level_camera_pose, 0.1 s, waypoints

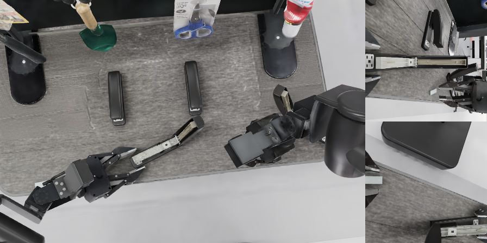R 133 902 107, -37 91 -18, -44 0 90, 26. L -106 924 89, 81 43 41, 45 0 -89, 37. Camera 942, 0 98 19, 100 0 0
R533726277463591482456500590026 L473731272581543541545500411037

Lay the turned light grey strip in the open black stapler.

R533728276463591481455500589024 L473731272580542542546500411038
